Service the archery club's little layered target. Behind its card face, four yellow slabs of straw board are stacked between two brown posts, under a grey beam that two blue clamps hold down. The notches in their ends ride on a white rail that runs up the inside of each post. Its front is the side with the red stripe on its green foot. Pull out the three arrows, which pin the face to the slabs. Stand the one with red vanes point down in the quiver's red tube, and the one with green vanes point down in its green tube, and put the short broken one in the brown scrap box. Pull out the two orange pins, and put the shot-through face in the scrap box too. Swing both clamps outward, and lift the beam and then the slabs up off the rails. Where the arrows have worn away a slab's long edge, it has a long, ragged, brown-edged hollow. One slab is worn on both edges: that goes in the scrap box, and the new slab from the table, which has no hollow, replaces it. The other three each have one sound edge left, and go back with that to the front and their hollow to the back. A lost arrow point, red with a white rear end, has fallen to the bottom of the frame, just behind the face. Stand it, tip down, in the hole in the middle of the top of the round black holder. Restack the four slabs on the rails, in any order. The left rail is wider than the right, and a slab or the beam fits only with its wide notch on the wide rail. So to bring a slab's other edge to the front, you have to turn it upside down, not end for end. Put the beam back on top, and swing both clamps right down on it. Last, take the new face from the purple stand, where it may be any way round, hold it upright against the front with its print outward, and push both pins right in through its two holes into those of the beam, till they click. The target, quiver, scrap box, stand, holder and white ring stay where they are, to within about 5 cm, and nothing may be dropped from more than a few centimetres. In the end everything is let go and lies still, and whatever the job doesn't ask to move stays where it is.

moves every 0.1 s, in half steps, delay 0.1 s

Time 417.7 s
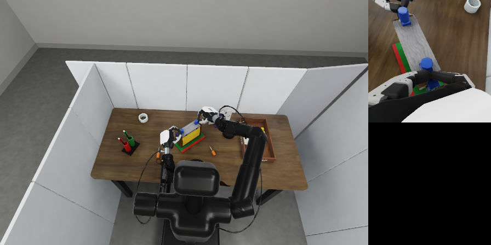C555 R520766442438578492477492597000e587704375 L490765420579518559454453576000e466798315

R567408544525512484507 L417486425524468534507
R609450557525516479507 L399526406518464535511e489516376
R631492564521518481507 L394546399509466530512e491508364
R642528566517518483511 L391540397501468524518
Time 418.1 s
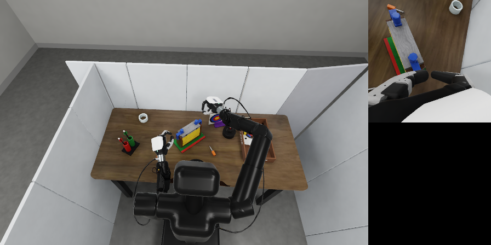C555 R529749451443582507479477595005e589697372 L475761407562523575453434559007e463799303

R647548567514518483510 L386534396495470522515
R643564564514518483513 L386532396491472524517
R640574562515518481510 L386532396488474524512
R618598551518520478507 L389538395484474523507
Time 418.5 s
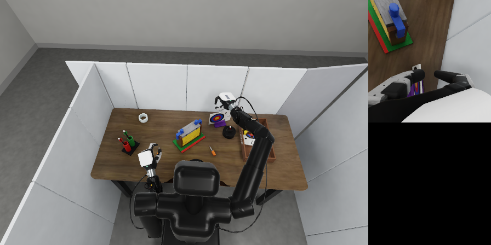C555 R552753464452584524484465592018e593704372 L454768389542533585453428551026e458798280

R598620541520522478505 L389542395484474523505e486458386
R548610513510514485500e494588508 L394548396482476522500e490452392
R519590495498508490500 L392554398480476522500
R511560493495506496500 L432536435486486514500
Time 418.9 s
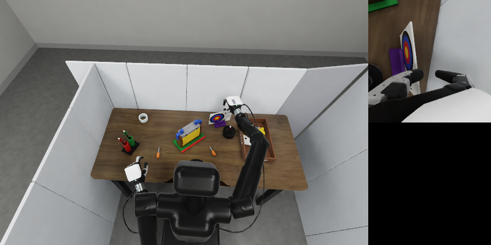C555 R566769471464585538488455589021e593718374 L434775370522545587455426550029e455791261

R507542498 L471518472492496507500
R511530499 L498502493
R515524497 L501496498e507500501
R517522495 L501496498e507502501
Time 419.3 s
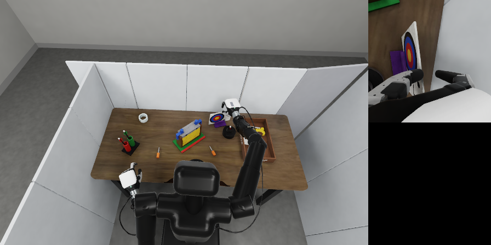C555 R564773471464585538488455589021e591722374 L428780364516551585456427552029e453787254

R518516497
R518516497
R518516497
R513514497
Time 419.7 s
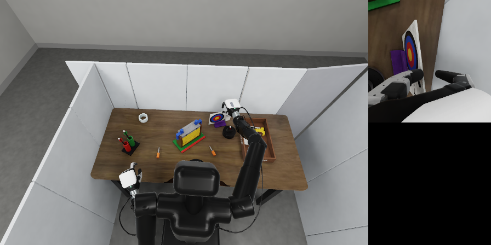C555 R565774471465585538489455589021e591723374 L428779364516550585457426552029e453787254

R508508499
R506504499
R504502498
hold
